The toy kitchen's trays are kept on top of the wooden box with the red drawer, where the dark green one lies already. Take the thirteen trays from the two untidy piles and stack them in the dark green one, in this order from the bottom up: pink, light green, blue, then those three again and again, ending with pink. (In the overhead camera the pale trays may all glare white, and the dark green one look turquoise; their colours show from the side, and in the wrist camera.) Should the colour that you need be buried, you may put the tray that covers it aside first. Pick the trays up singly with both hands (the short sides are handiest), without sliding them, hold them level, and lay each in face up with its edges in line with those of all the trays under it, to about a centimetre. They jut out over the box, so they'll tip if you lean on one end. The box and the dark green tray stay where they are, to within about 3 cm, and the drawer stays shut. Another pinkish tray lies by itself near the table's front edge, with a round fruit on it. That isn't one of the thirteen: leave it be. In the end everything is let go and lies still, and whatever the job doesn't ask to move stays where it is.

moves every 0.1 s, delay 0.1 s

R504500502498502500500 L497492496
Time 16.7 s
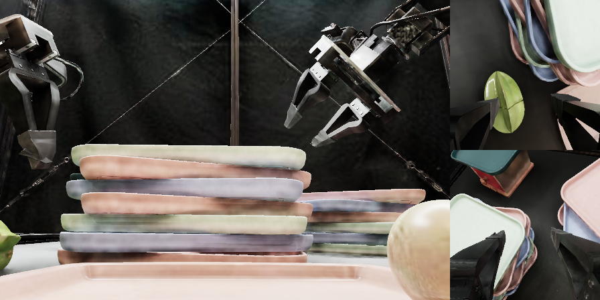C485 R524469351438549561578533553053 L455492311544589514411540523053

R508500503497503500500 L494484491500501501500
R514499505495505500495 L494472487500502500495
R517497506494506500495 L496465486499503499495
R521497508493507500495 L502462494499503500494
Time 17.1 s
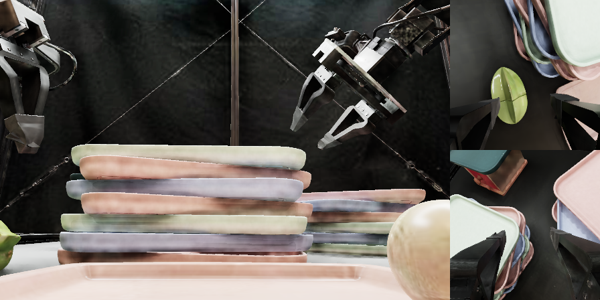C485 R528469352441553561580535548050 L452488310542590515410538523051

R523499510492508499500 L507462501499503500500
R526499511491509499500 L516465513499502500500
R527499511490509500500 L522467524499501500500
R529499511490510500495 L530471534499501499495
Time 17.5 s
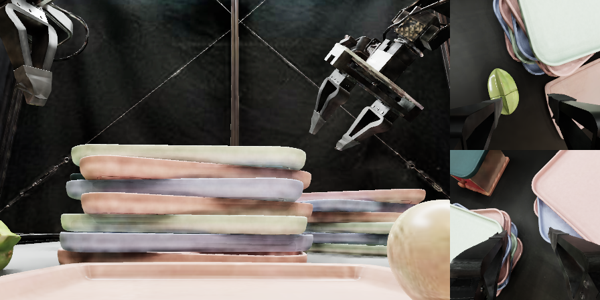C485 R536469355447559561585538536047 L453477312540591513411536528047

R530500511489510499494 L535474540499501499495
R531501511489511499494 L541479545498501500494
R531501511488511499500 L545483548498501499500
R531502511488511499500 L547488551499501499500
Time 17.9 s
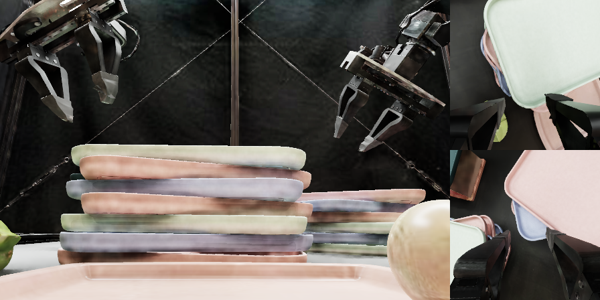C485 R546469359456568559589541520040 L464471327538592512411533531040

R531502511488511500500 L548490551499502498500
R531503511488512499495 L549493551499502498495
R530504511487512499495 L549495552499502498495
R529505510487511499495 L550496553500502498495
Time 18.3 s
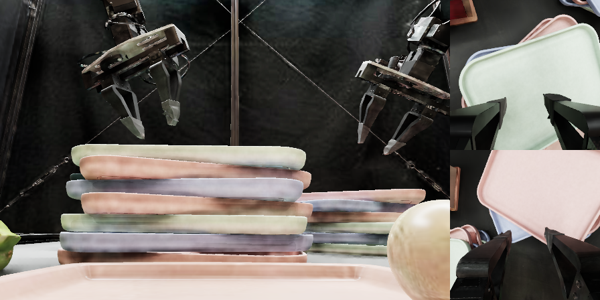C485 R557469364465576554591541501037 L479471344536593510411531534036

R528505510488511500500 L550497553500502498500
R526506510488511500500 L550497553500502498495
R524507510489511499500 L549498553
R522508510489510499494 L549498553501502498500
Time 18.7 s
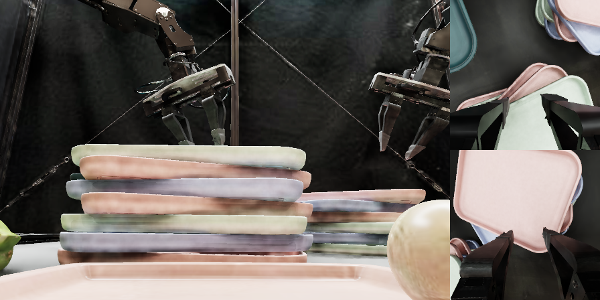C485 R568471368473584547590539482033 L494474362534594508412529537031

R520508509490509500494 L549498554502502498500
R517508509490509501495 L547498553502502497495
R515511508491509500500 L546497551501502497495
R511513507492508500500 L542497548501501497500
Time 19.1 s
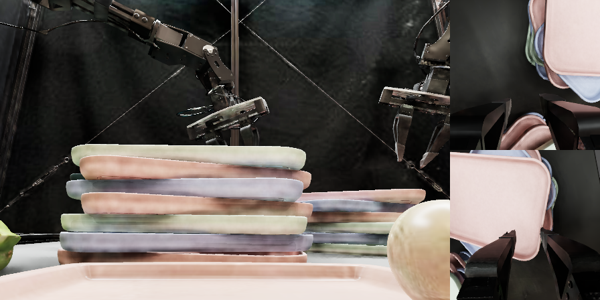C485 R575474371479589539587535467027 L510479380532595507412527539027

R508515506492507499500 L540496545502501497500
R505514504493505499500 L534494537502501496500
R503512504494505500500 L528492529502502496500
R501507503496502500500 L518486519502501495500
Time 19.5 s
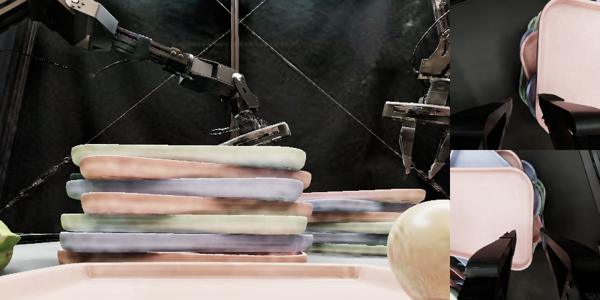C485 R579478373483593533584531456027 L521484393530595505412525540026

R499504501 L511482510502501495500
R498502500 L508479505503500495500
R498500500 L507479503503500495500
R498500500 L507478503503500495500
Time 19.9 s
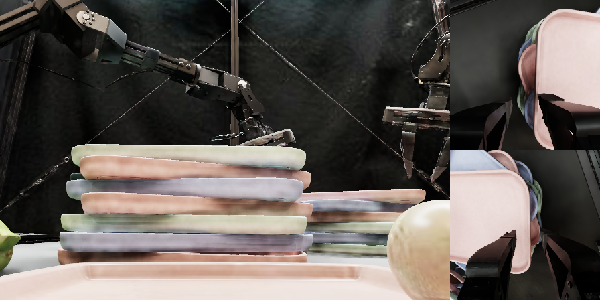C485 R579479373484594531584530454027 L523486396530595505412525541026

R498500500 L507478504502500495500
R498500501 L506480502502500496500
R498500501 L504485501502500497500
R498499501 L502488500
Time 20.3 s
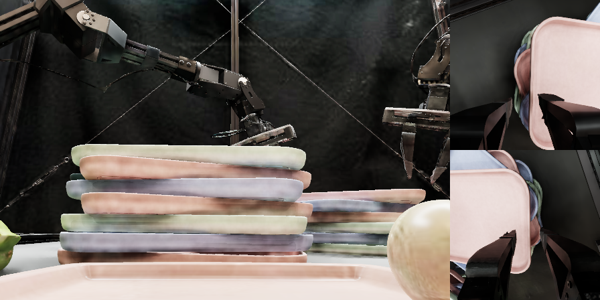C485 R579480373484594530584529454027 L524483397532594506413527541026

R499499501 L501491499
R499499501 L500495500
L500498500
hold
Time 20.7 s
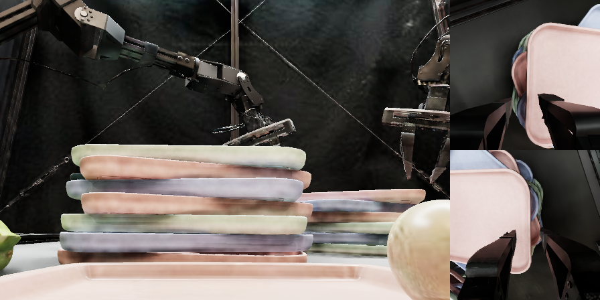C485 R579480373483594530584530454027 L525481397534594508413528541026

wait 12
R498506501 L502508498
R497512501 L503516498
R497518500 L503524497
R498521498 L503529495
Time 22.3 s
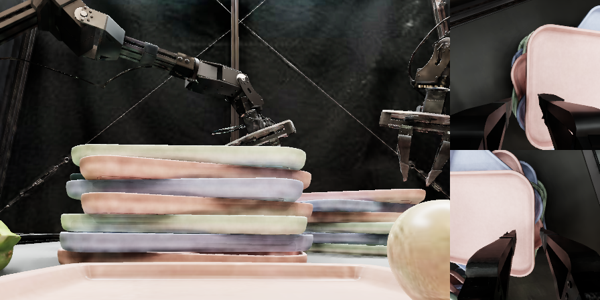C485 R578481375482593531584531455027 L525482397535593508414529541026

R499520497 L503530494
R499518496 L503530494
R499514496500500500492 L502526495499501502492
R500512496500500499492 L501523495499501502492
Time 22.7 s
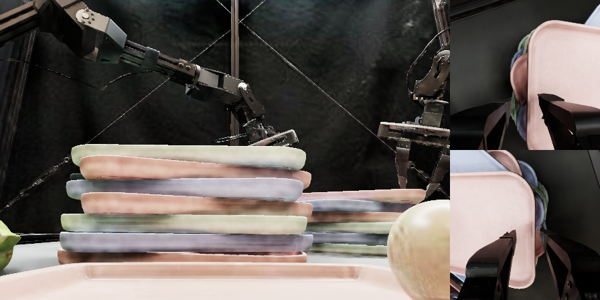C485 R577486375482593532583531454025 L526487397536593509414529541024

R501508495499500499488 L500519495499501502488
R502506495499499499492 L500517495498501502492
R502505495499500499495 L499515495498501502495
R502504495 L499514495498501502500
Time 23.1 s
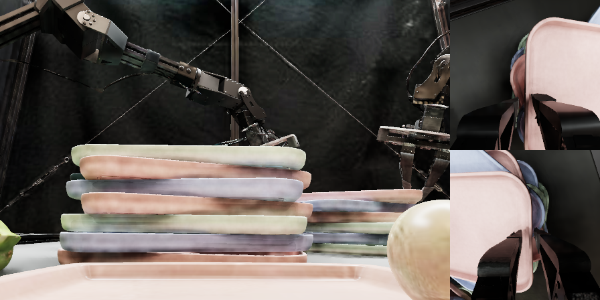C485 R576488376483593532583531454012 L527489397536593509414530541012

R502504495 L499513496
R502504495 L499514496
R502504495499499499489 L499511497499501502489
R501502497499500500489 L499508497500501502489
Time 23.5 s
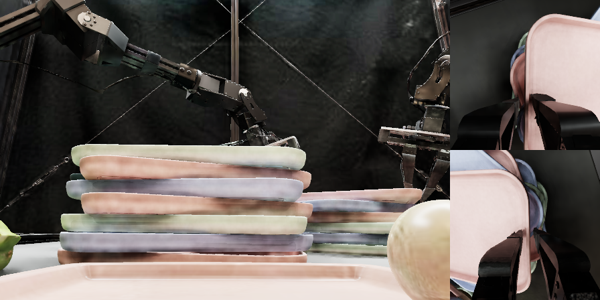C485 R577489375483593532583531454008 L527489397536593508414530541008

L498509498
L497509497
L497510498
R500495499 L498495498
R500488499 L498480498
R491482502500499500497 L489474499499499502496
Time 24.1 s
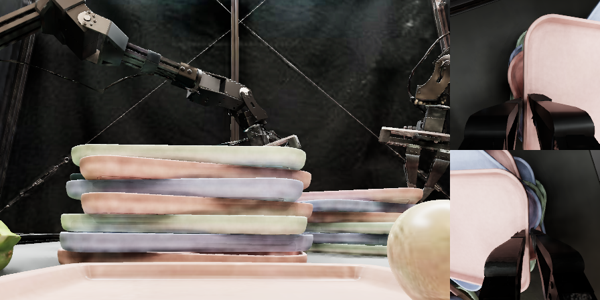C485 R577488374483594530583530454004 L527489395535593507414529542005

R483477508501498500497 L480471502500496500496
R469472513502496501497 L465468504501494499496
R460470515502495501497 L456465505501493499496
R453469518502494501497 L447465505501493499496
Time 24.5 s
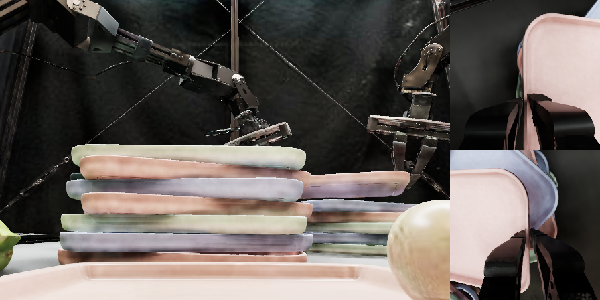C485 R570482374482594528585529457004 L520482394533594507412527539005

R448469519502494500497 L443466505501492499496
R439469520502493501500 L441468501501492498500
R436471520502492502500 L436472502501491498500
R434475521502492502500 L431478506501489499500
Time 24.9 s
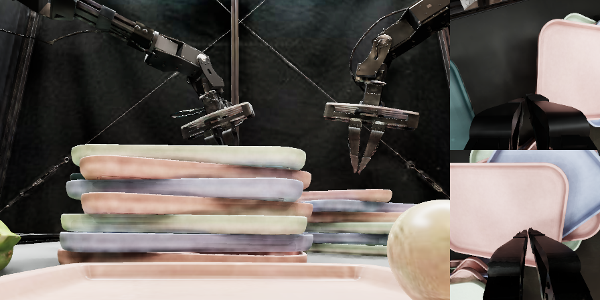C485 R553475379481595526589528464000 L500472394532594510410527533000

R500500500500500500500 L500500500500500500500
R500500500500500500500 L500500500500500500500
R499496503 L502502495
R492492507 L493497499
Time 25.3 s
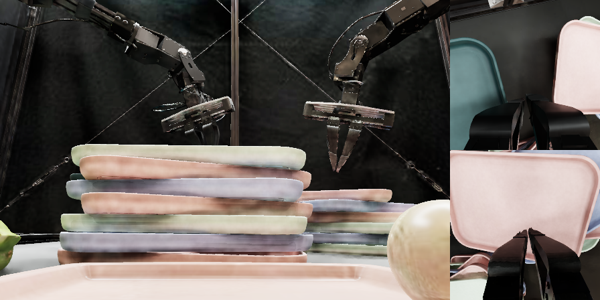C485 R546475380482595524591526467000 L493470394532594511409527530000

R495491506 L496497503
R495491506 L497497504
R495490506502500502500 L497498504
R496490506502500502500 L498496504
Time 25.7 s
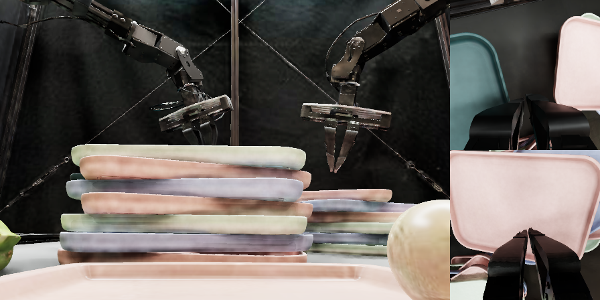C485 R545475380482595524591525467000 L492470393532594511409527530000

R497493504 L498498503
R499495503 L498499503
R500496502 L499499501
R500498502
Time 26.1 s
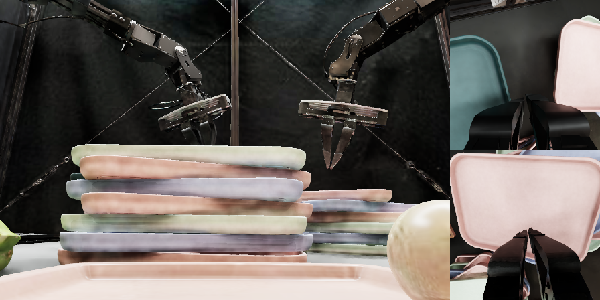C485 R544473381481595525590527467000 L492469394532594511408528529000

R500499501
R500498501
hold
R511501497501501501514 L508504500499501501514
R522503494501502501512 L517506501499502501512
R534508491501503501521 L527513501498503503521
R541513489501504501513 L533518500497504504514
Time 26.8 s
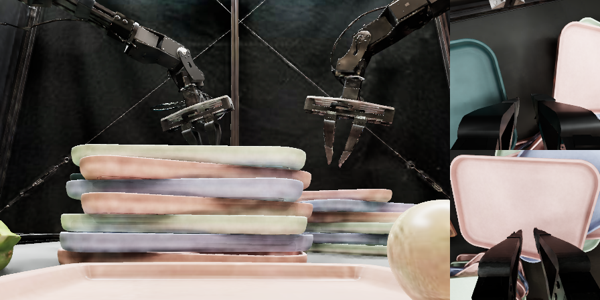C485 R548472380479594527590529467015 L494470395532594511408527529014

R542518489501505501508 L536521497497505504508
R540522489502504500500 L536523496497505504500
R533526490501504500500 L532521496497505503500
R526527492500503500500 L528518497498504503500
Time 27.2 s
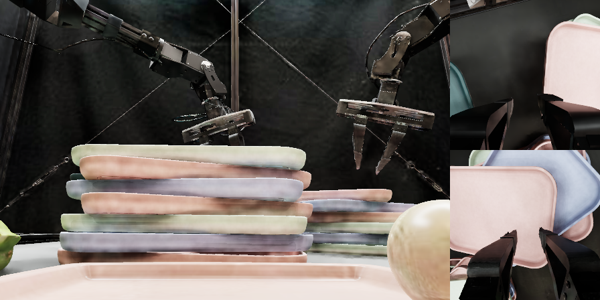C485 R561476377478593531587533464025 L504477396528596506408524532024

R516520495 L519510497499503502500
R510514496 L511505496
R505509497 L506502496
R504509496 L506502496
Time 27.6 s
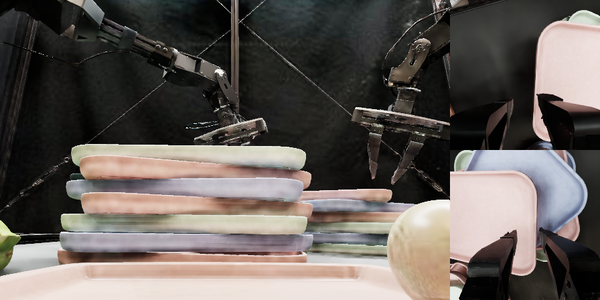C485 R565480376477592532586534462025 L508480396526597504408523533024

R504508496 L506502497
R504508497 L505501496
R503507498 L504501496
R502504499 L502500498
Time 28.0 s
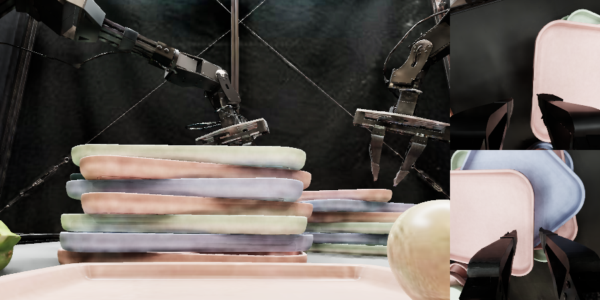C485 R566481376478592532586534462025 L509480395526597504409523534024

R501503499 L502500499
R501502499
hold
hold
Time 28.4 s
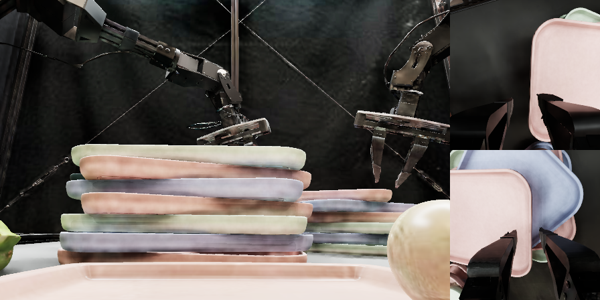C485 R566481375479593531586533462025 L510480395526597504409523534024

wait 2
R499500500500501499500 L501500499499501499500
R499501500 L502502498498502499500
R497505500499501498500 L503508498498502499500
R495509499 L503515499498502499500
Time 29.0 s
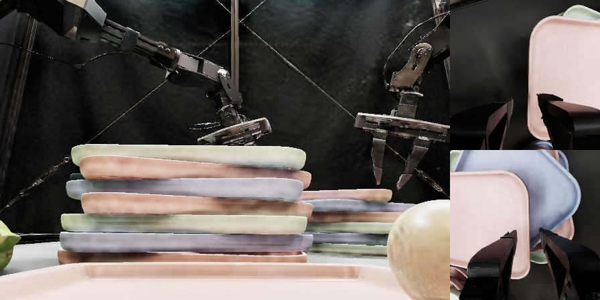C485 R566482376480593531586531460025 L510481394526596503409524535024

R494511500 L503520499
R494511501 L502523499
R495511500 L501523498
R496511499 L500521497
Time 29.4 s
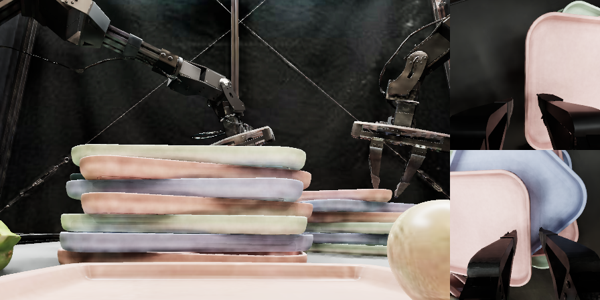C485 R565486376481593530586530460025 L512486394528596502410525536024

R497508499499500500493 L499517497499501501494
R498507499499500500493 L499514497499500501494
R499504499500500500489 L498510497499500501488
R500502499500500500492 L498506497499500501491
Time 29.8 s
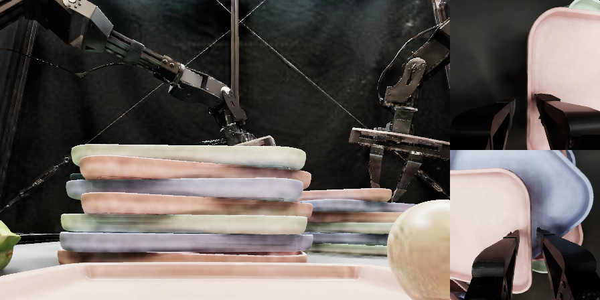C485 R564489376481594530586530459017 L513490394528596502410526536018

L496507497499500501495
L495507499
L495507499
L494508499
R500500499500500500489 L495507499499500502489
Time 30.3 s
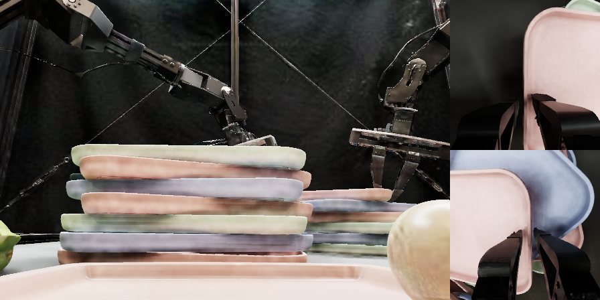C485 R564489376481593530586530460012 L514490394529596502411526537012

R500500499500500499489 L494507499499500502489
R499501499500500500494 L494509498499500503495
L495508497
L495508498
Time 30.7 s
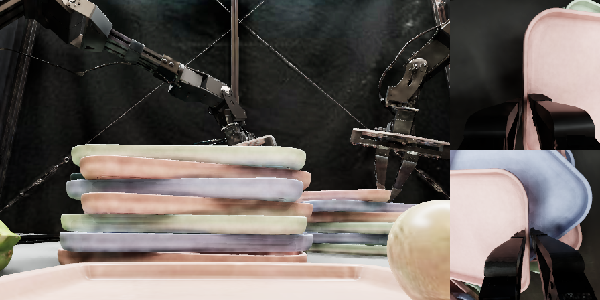C485 R565489376481593530586530460004 L513489394529596502411526537005

L495508498
R498494500 L496495497
R498488499 L496482497
R490478502500499500497 L488471498499499501496
R483468508501498500497 L480464502500497500496
R471461513501496501497 L468458503500495499496
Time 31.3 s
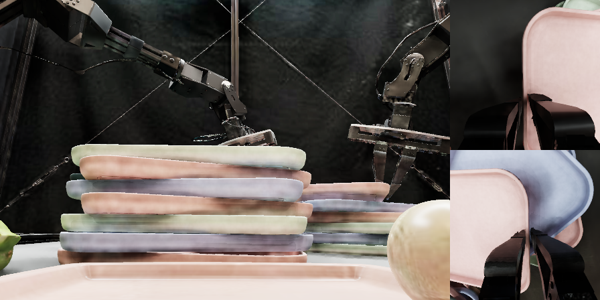C485 R563486375482594529587529460004 L511486392526596500410524537005

R464459515501495501497 L460456503500494499496
R455461517501494501497 L451457503501493499496
R450463517501494501497 L446460502501492499496
R443469518501493501497 L439467503501492499496
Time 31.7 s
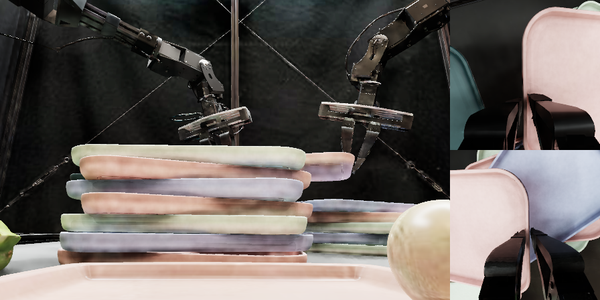C485 R550474379480594527589529466005 L498474393526597502408524531005

R440474519501493501497 L436473502500491499496
R437482519501493501497 L433482502500491498496
R435486520502492501497 L432489501501491498496
R434492520501492501497 L432496502501491498496
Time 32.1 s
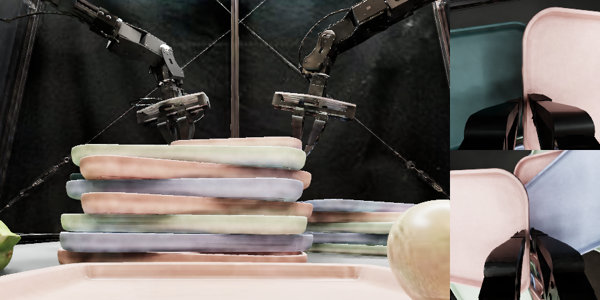C485 R529468385478594525592529474005 L475467394525597504405524522005

R434496519501492501497 L432500501500492499496
R436498518501493501497 L434505501500492499496
R438500518501493502497 L436508501500492499496
R444501517501494501497 L442512501500493499496
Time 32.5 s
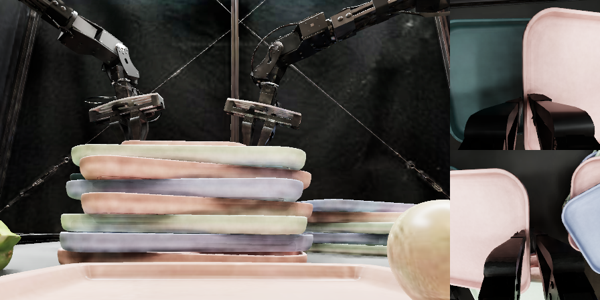C485 R506470391475594522594529483005 L452468395525597507404524513005

R448502516502494501497 L447513501501493499496
R457501514502495501497 L456513500501494499496
R465500512502496502497 L464514500500495499496
R480494509501498502496 L479509501500497499496
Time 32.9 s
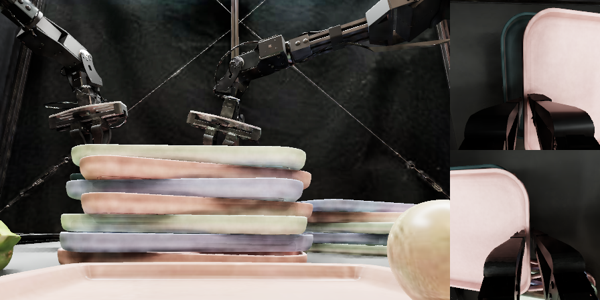C485 R488475395474594521595528490005 L434472395524596510403524506005

R492489507 L491505500
R498486505 L497502500
R500486504502500502496 L498501500
R500486504502500502496
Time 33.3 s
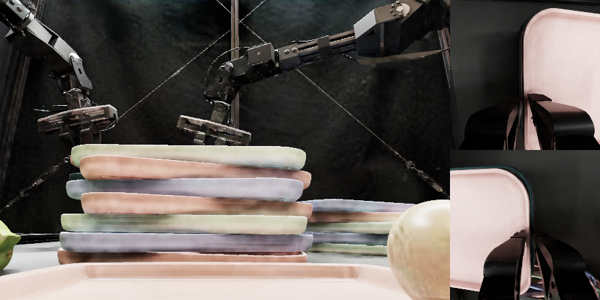C485 R485477396474595520596528491005 L431474395525596510403524504005

R500487505
R500487504
R500488504 L498502500
R500490503 L499502500
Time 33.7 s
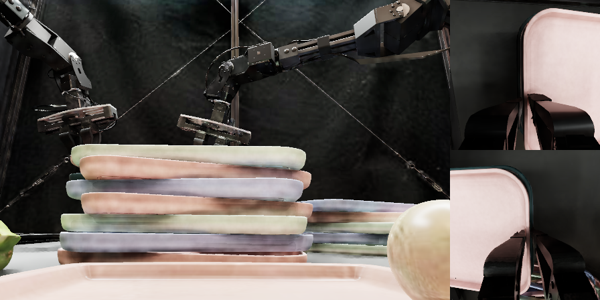C485 R485476396475595520596528491005 L431473395526596510403525504005

R500490502 L499502500
R500490502 L499501500
R500492502
R500492501
R500493501
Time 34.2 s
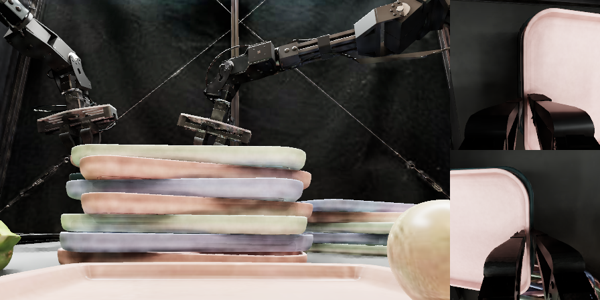C485 R485476396474594520596528491005 L431473395526596511403525504005

R499496500
R500498501
R500498501
hold
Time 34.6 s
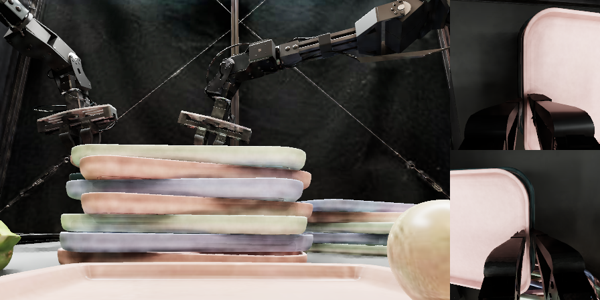C485 R485474396474594521595529492005 L431473395526596511403525504005

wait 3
R500501501 L500501502500501499496
R500503501501501499497 L501501503501501498496
R501507503502502498497 L501506504501501497496
R502511502502502497497 L502512504501502497496
R502515501501501497497 L502514503
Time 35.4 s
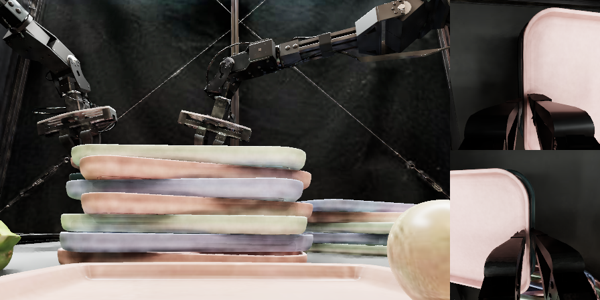C485 R485474397474594523595529491005 L431475396528595511404527505005

R501518499500501497497 L501514501
R501517498499501497497 L501510499
R500516497 L500506498
R500515496498501498514 L499504498500501500514
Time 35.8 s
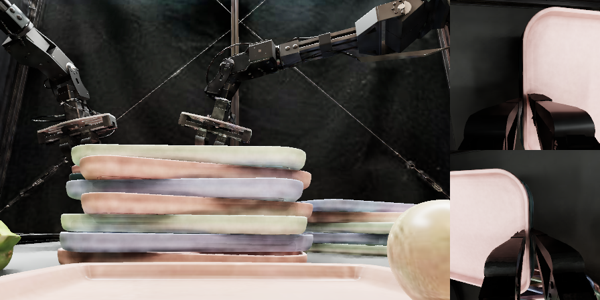C485 R485475398475594525596528491004 L431478398529595512404529506005

R500514496498501498510 L499504497500501500509
R503500496499500497512 L498494499500500500511
R506487496499500497505 L496483500500500500505
R511484487498499497509 L498474495501500499509
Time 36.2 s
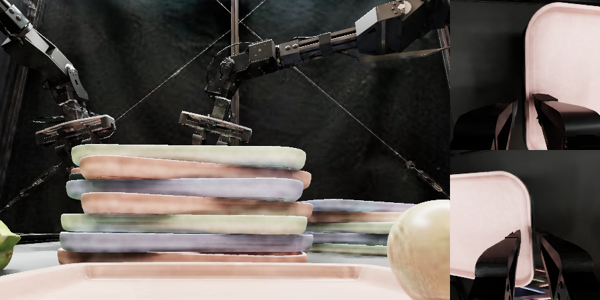C485 R486473398475594525595528490017 L430479396528596510404527506016

R515486478499499498507 L500467493502499498507
R520493464498498499500 L507468483502498498500
R522502453498497498500 L514471475
R524506443498496498500 L523479464501500498500
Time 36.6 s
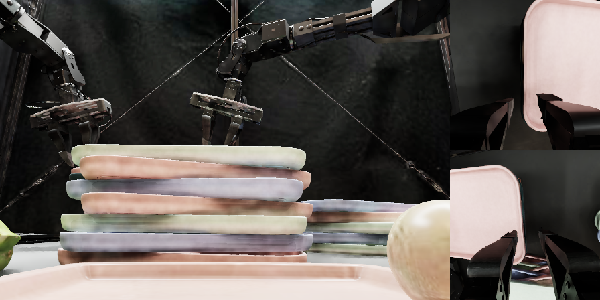C485 R492464394474593525595529489024 L430471391527596510404527504024

R526510439498496497500 L526487457
R529515437498496497500 L528497450500500499500
R530519436498496497500 L529503445500499500500
R530524435498495497500 L531508443500500500500
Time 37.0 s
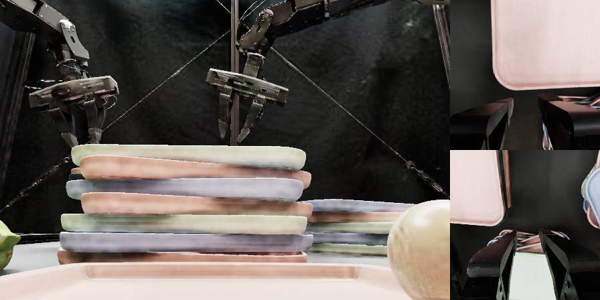C485 R501462375471593524594532491024 L438467375528596509404528501024

R530527435498495496500 L532511443500501499500
R529530438498496495500 L532514444
R529532440498496495500 L531515445500501499500
R526536445499496495500 L529516449499501500500
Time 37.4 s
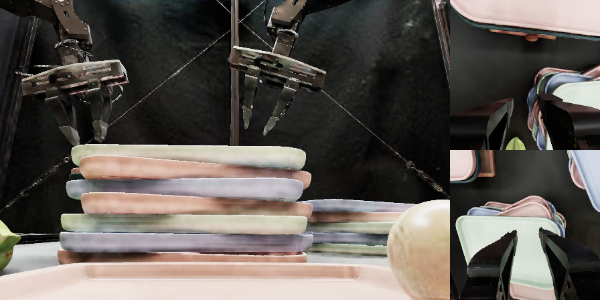C485 R510464355469592522594533493024 L449471355528596509404528499024

R523538449499496495500 L527516452
R518540459500496495500 L522514462500500500500
R515540466500496494500 L518512468
R511533479500497494500 L512506482
